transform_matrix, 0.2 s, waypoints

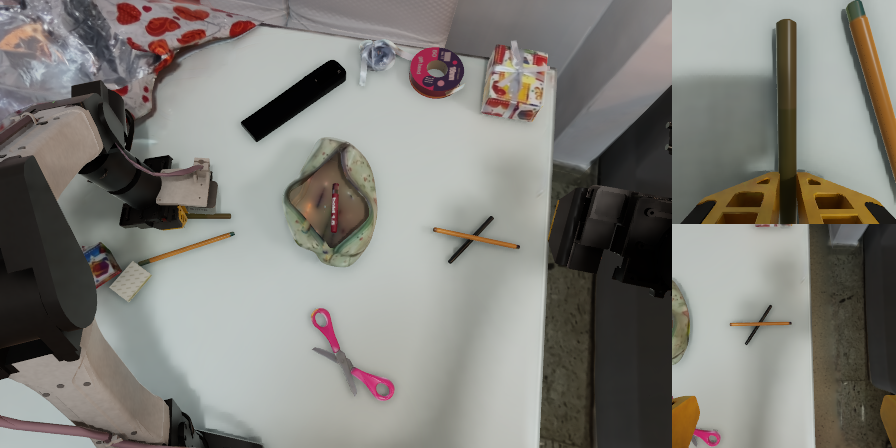R 278 -223 322, 51 -1 -86, -1 -100 0, 94. L 325 288 13, 3 -28 -96, -98 -19 2, 7. Camera 97 -1 701, 35 7 -93, 19 -98 0
right matrix: 0.858 -0.013 0.513 0.278 -0.011 -1.000 -0.008 -0.223 0.513 0.001 -0.859 0.322; gripper: 0.094
left matrix: 0.186 -0.982 0.031 0.325 -0.942 -0.188 -0.279 0.288 0.280 0.023 -0.960 0.013; gripper: 0.007

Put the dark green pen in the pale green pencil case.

right matrix: 0.858 -0.013 0.513 0.278 -0.011 -1.000 -0.008 -0.223 0.513 0.001 -0.858 0.322
left matrix: 0.183 -0.981 0.068 0.333 -0.947 -0.194 -0.256 0.290 0.265 -0.017 -0.964 0.037; gripper: 0.000
